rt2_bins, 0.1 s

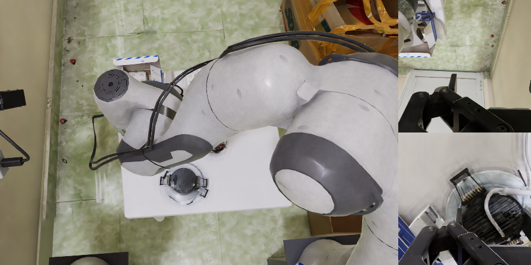R 368 155 14, -1 -1 -100, -86 50 0, 69. L 345 357 384, 48 0 -88, -1 100 -1, 88. Camera 72 19 952, 31 -2 -95, -7 -100 0

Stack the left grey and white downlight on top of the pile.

0 127 127 130 128 128 128 171 128 128 128 128 128 128 0
